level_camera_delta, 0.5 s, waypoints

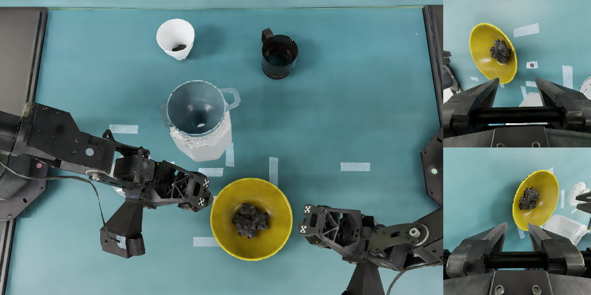R 120 676 49, -53 84 14, -80 -54 24, 33. L -80 682 104, 51 85 -13, -83 52 20, 61. Camera 779, -4 96 28, 100 4 0

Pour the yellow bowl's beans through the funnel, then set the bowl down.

R507515499502497499502 L504505494501503499502
